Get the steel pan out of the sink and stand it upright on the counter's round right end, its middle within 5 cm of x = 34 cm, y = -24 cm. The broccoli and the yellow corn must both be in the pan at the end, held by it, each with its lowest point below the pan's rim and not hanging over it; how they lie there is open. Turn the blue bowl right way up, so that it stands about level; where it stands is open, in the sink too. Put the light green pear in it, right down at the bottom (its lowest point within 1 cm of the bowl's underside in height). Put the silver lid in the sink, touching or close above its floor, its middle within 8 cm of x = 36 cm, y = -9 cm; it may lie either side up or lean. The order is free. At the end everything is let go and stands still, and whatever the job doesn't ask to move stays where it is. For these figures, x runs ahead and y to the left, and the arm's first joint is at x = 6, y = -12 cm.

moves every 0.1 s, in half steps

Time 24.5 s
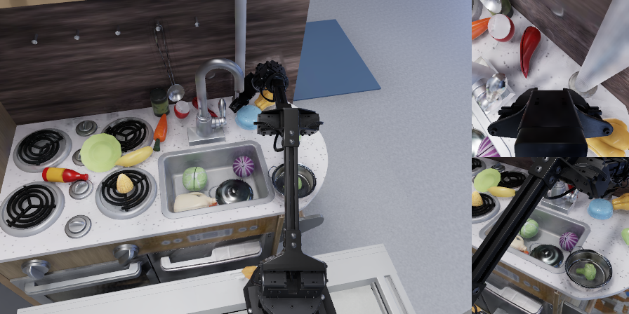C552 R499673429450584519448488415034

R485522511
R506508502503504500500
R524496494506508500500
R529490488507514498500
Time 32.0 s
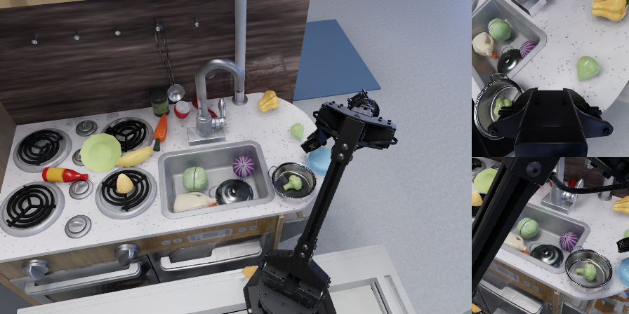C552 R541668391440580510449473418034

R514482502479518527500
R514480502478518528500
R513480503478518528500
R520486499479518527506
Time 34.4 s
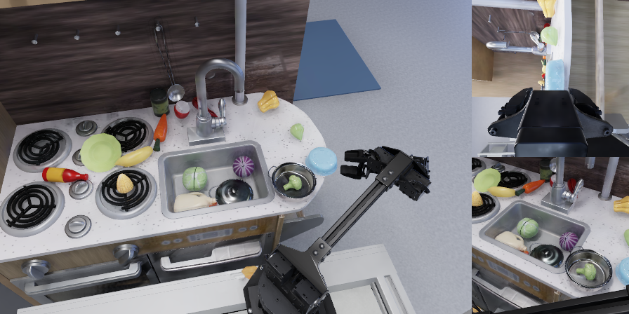C552 R563675383402507520492400497047

R502510501495506509500
R500512503494506510500
R500508503495506509500
R500502503498504506500
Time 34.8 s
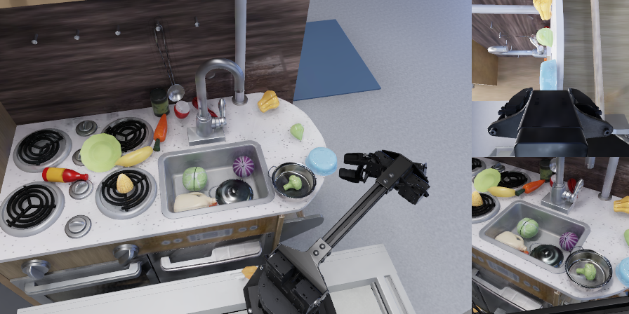C552 R563678383403503522497400500047

hold
R500496503
R500496503
R502496504
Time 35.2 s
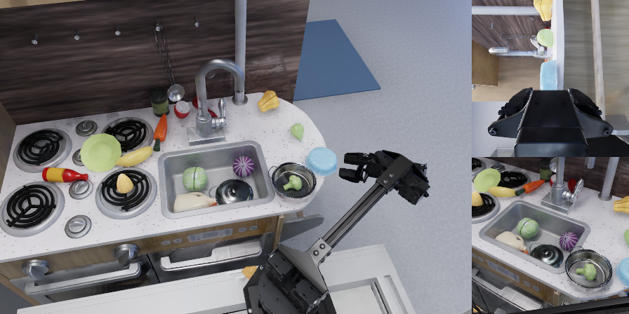C552 R563678384403502523498400501047

hold
hold
hold
R487498502
R476498506
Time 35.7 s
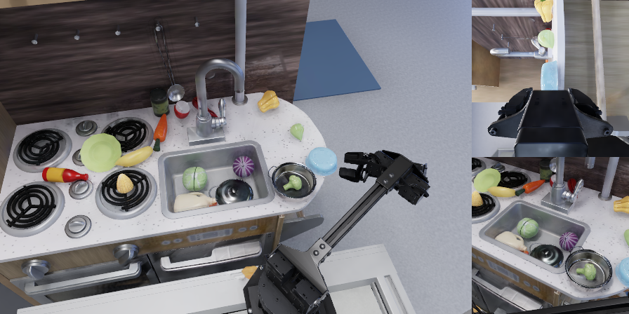C552 R562678383403501524499400502047

R472496510
R468496512
R464494514
R464490514
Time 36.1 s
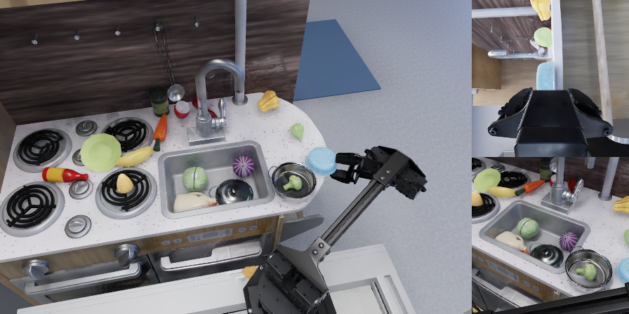C552 R557678384403500524501400504047

R477492511503500497494
R491494508503500497494
R496496505503500497488
R497496503501500496488
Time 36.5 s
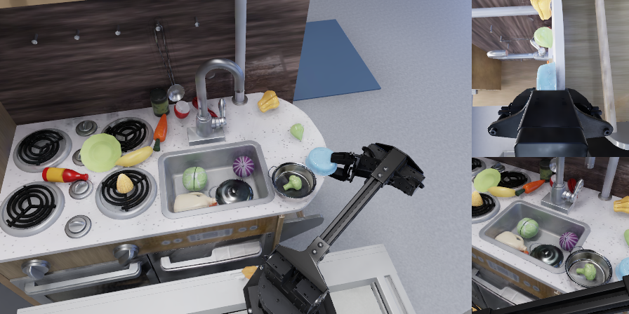C552 R555678385403500524501400504036

R499496504503500497488
R496498505503500497488
R497500503500500497488
R499502502498500499488
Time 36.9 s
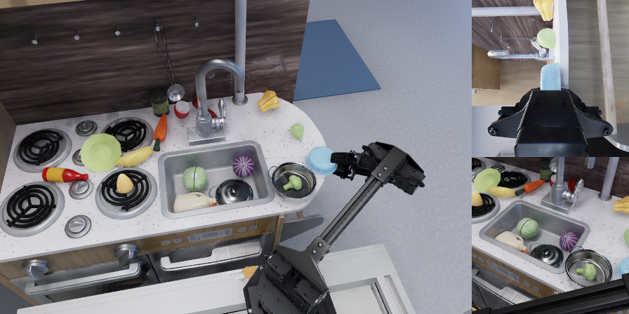C552 R555677385403501525500400502026

R497502500498498499488
R497502500500500500494
R500502500500500500494
R495484503500498497494
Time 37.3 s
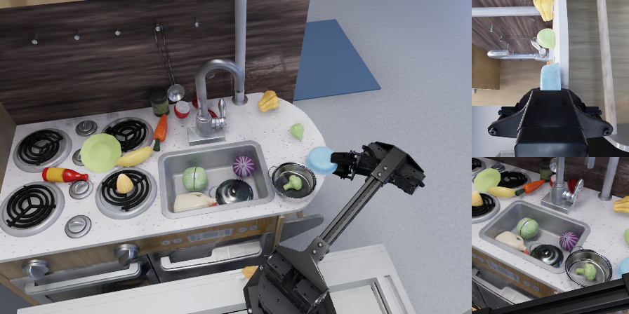C552 R555677386403501525500400502025

R489466506498498496504
R469454518496494489500
R451446529497490482500
R448450529499490483500
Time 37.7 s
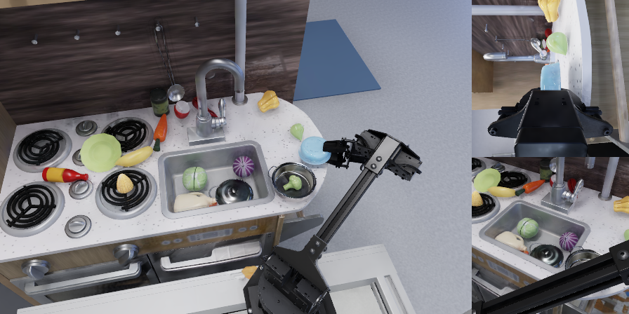C552 R549670390403510522491400503025

R456458523499492486500
R477478511498494493500
R495488503
R501494498
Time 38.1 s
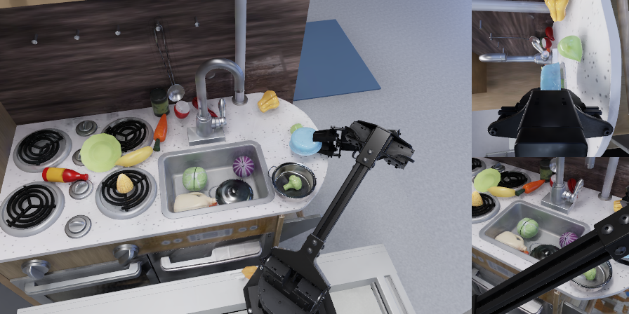C552 R544666392403514520486401503025

R503494497
R504496498
R504496498
R503496500
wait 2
R501498498458506508500
R501498498413512517500
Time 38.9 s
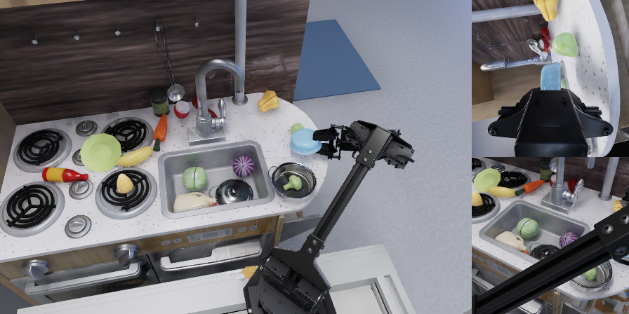C552 R544666392403514520491404527025

R500498500401514519500
R500498500401514519500
R500500500401514519500
R502500501401516519500
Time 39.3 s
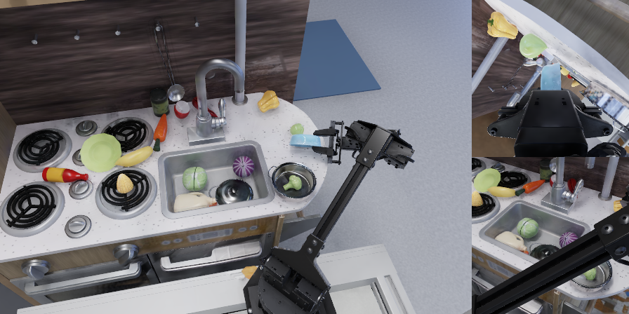C552 R544666393403514519509449585025

R500500500401516519500
R500498500401514519500
R500500500399514521500
R500500500401514519500
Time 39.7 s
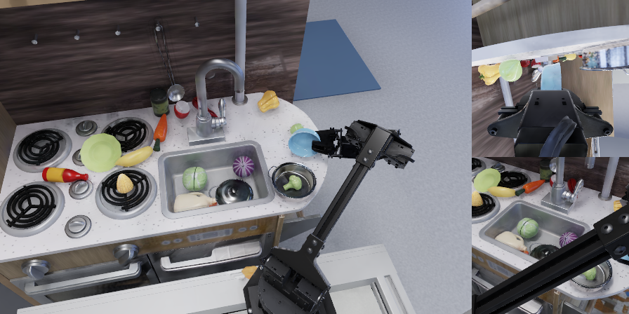C552 R544666393403513519521515597025

R500500500401514519500
R500500500401516519500
R499500502401516519500
R500500500401514519500
